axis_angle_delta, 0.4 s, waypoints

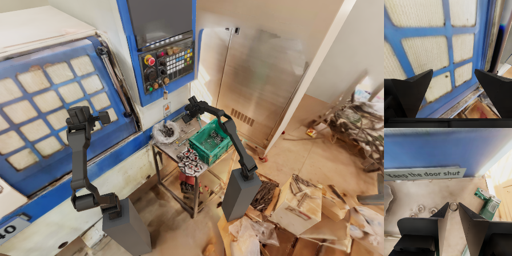R 571 -183 54, 49 25 -84, 45 -89 0, 15. L 357 398 414, 95 -1 -32, -1 -100 1, 86. Camera -464 99 1047, 67 -19 -72, -28 -96 0

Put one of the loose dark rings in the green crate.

right position: -8.3 -1.4 8.3; rotation: -0.52 0.81 0.29 4.6; gripper: 0.0
left position: 0.0 0.0 0.0
